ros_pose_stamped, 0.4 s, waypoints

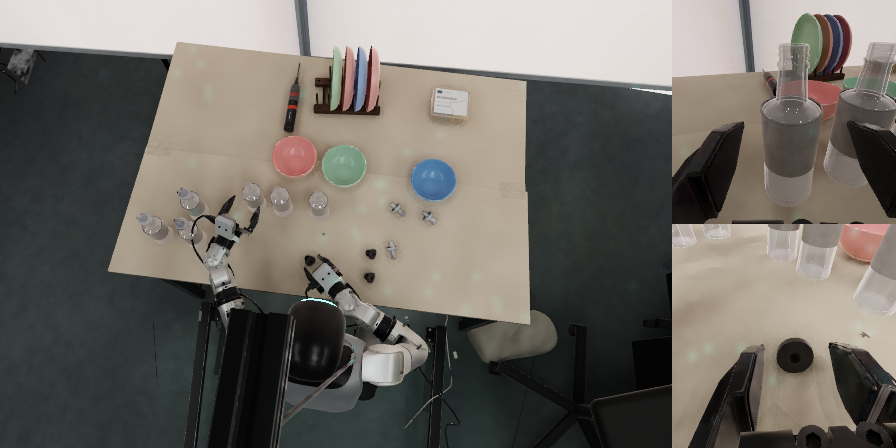R 246 61 39, 62 71 -34, 76 -64 6, 44. L 368 264 104, 95 -30 0, -30 -95 1, 70. Camera -32 -43 1367, 29 4 -96, 15 -99 0
right_pose: {position: {x: 0.2459, y: 0.0607, z: 0.0386}, orientation: {x: -0.734, y: -0.361, z: -0.531, w: 0.222}}
right_gripper: {position: 0.0439}
left_pose: {position: {x: 0.3676, y: 0.2637, z: 0.1043}, orientation: {x: 0.700, y: -0.103, z: 0.698, w: 0.111}}
left_gripper: {position: 0.0705}

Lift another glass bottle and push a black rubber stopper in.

right_pose: {position: {x: 0.2542, y: 0.0691, z: 0.0170}, orientation: {x: -0.738, y: -0.359, z: -0.526, w: 0.225}}
right_gripper: {position: 0.0442}
left_pose: {position: {x: 0.4111, y: 0.2506, z: 0.1004}, orientation: {x: 0.703, y: -0.102, z: 0.695, w: 0.112}}
left_gripper: {position: 0.0642}
